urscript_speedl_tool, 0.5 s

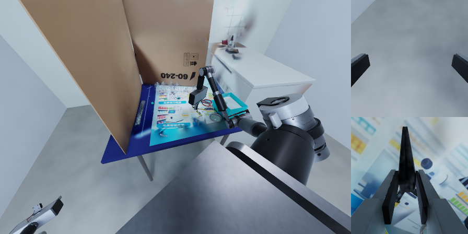R 163 598 680, 0 100 0, 72 0 70, 15. L -695 787 88, -50 67 55, 76 2 65, 82. Base. Head -40 45. Camera 657, 0 72 70, 100 0 0

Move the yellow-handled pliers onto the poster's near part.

speedl(in_tool([-0.070, -0.101, -0.056, -0.01, 0.02, -0.46]), a=5) # right
rq_move(255) # right
speedl(in_tool([0.000, 0.000, 0.000, 0.00, 0.00, 0.00]), a=5) # left
rq_move(1) # left
set_base([0.000, 0.000, 0.000])
set_head([0.00, 0.00])
